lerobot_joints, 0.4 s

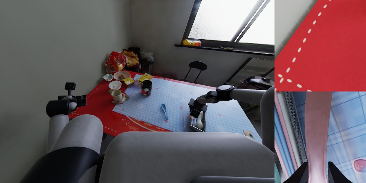R joints -40 78 -60 -101 -39 -29 -51, 391 -348 88, 0 -1 -100, 64 77 -1, 17. L joints 28 28 51 -147 21 74 -16, 410 468 200, 70 33 -63, 25 -94 -22, 89. Torso joints 651. Base. Camera 61 59 627, 71 1 -71, 1 -100 0
{"right_j1.pos": -40.4, "right_j2.pos": 78.2, "right_j3.pos": -59.8, "right_j4.pos": -101.3, "right_j5.pos": -38.9, "right_j6.pos": -28.8, "right_j7.pos": -50.8, "right_grip.pos": 18, "left_j1.pos": 28.4, "left_j2.pos": 28.2, "left_j3.pos": 50.5, "left_j4.pos": -146.6, "left_j5.pos": 20.9, "left_j6.pos": 73.6, "left_j7.pos": -15.8, "left_grip.pos": 99, "t1.pos": 650.5, "forward.pos": 0.0, "left.pos": 0.0, "turn_left.pos": 0.0}

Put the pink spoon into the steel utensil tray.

{"right_j1.pos": -37.0, "right_j2.pos": 80.0, "right_j3.pos": -57.5, "right_j4.pos": -95.1, "right_j5.pos": -50.0, "right_j6.pos": -39.1, "right_j7.pos": -40.5, "right_grip.pos": 0, "left_j1.pos": 28.4, "left_j2.pos": 28.2, "left_j3.pos": 50.5, "left_j4.pos": -146.6, "left_j5.pos": 20.9, "left_j6.pos": 73.6, "left_j7.pos": -15.8, "left_grip.pos": 99, "t1.pos": 650.5, "forward.pos": 0.0, "left.pos": 0.0, "turn_left.pos": 0.0}
